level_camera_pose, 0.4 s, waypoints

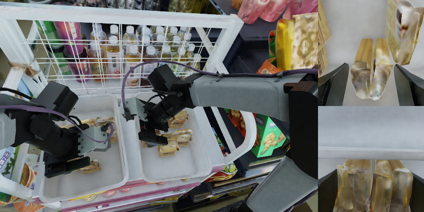R 40 520 272, -53 84 -11, -18 2 98, 87. L -181 514 167, 26 96 7, 25 0 -97, 62. Camera 566, 12 80 59, 99 -15 0
R510630318447584489482502598087 L455628292526596507525500403062

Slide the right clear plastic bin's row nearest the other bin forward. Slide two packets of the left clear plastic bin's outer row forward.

L455630292526597504524498403062
